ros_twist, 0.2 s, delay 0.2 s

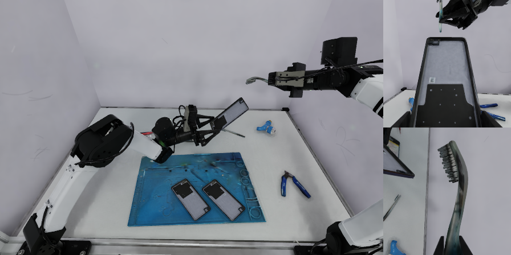R 423 -262 359, 67 63 -40, 51 0 86, 15. L 380 -75 199, 16 -95 27, -98 -17 -2, 73. Camera -168 5 656, 76 1 -65, 2 -100 1

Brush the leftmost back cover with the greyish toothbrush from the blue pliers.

right_twist: {linear: {x: -0.093, y: 0.061, z: -0.111}, angular: {x: -0.41, y: -0.03, z: -0.06}}
right_gripper: {position: 0.000}
left_twist: {linear: {x: -0.056, y: 0.055, z: -0.065}, angular: {x: 0.44, y: 0.08, z: -0.16}}
left_gripper: {position: 0.062}
